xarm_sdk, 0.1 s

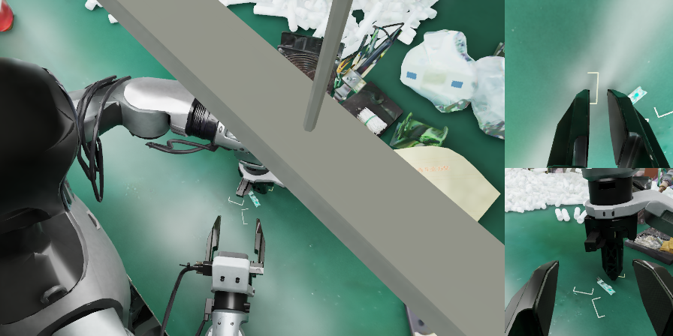R 209 -57 92, 67 74 -4, 74 -67 -3, 55. L 298 -8 14, 5 -10 -99, -85 -53 0, 13. Camera 126 -201 722, 23 31 -92, 80 -61 0
right.set_servo_cartesian([208.7, -57.0, 92.5, -143.1, -86.8, 10.9])
right.set_gripper_position(569)
left.set_servo_cartesian([297.7, -8.2, 13.6, 179.7, -6.4, -58.0])
left.set_gripper_position(138)

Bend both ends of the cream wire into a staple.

right.set_servo_cartesian([208.7, -57.0, 92.5, -142.4, -86.9, 10.2])
right.set_gripper_position(580)
left.set_servo_cartesian([294.2, -0.1, 46.6, 179.9, -6.6, -58.1])
left.set_gripper_position(145)
